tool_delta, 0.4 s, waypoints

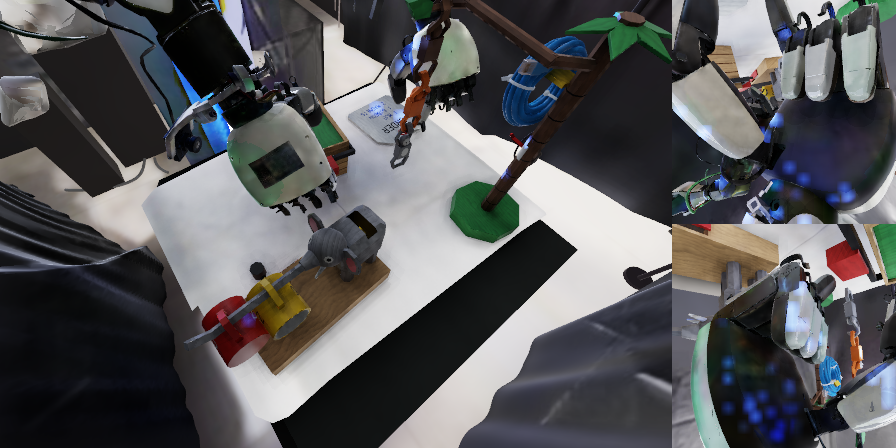R -17 301 308, 47 56 69, -31 -62 72, 56, tips 12 111 79, 15 29 84, 15 73 13, 34 72 4, 50 73 -9. L 139 360 466, -56 82 -11, 40 15 -90, 43, tips 34 -110 69, 34 -40 71, 19 -73 9, 32 -72 -5, 47 -70 -19. Camera 402, 2 85 52, 100 -2 0

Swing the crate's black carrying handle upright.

R500500500500500500497t500500500i500500500l500500500 L509501500498499492504t500501500i500499500
